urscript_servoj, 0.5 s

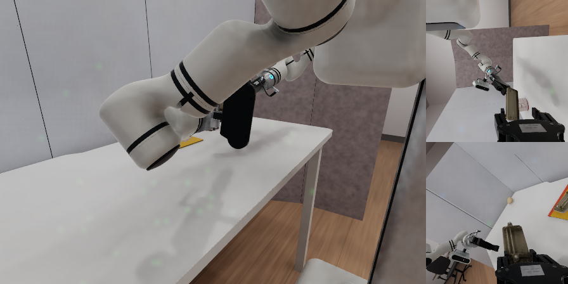R joints 26 97 51 55 -37 60 -66, 298 1 166, 8 95 -29, 58 -28 -77, 45. L joints -1 -102 95 43 52 92 46, 253 143 177, 36 -93 -7, 6 10 -99, 61. Camera -87 619 287, 57 -76 -32, -80 -60 0
servoj([0.4481, 1.6853, 0.8864, 0.9653, -0.6438, 1.0488, -1.1441]) # right
rq_move(68) # right
servoj([-0.0176, -1.7794, 1.6573, 0.7557, 0.9010, 1.6033, 0.7974]) # left
rq_move(4) # left

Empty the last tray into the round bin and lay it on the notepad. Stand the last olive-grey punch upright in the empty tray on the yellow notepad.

servoj([0.3885, 1.4754, 0.6494, 1.4851, -0.9141, 0.1747, -0.9042]) # right
rq_move(255) # right
servoj([0.0239, -1.6989, 1.6559, 0.4549, 0.9015, 1.8653, 1.0222]) # left
rq_move(2) # left
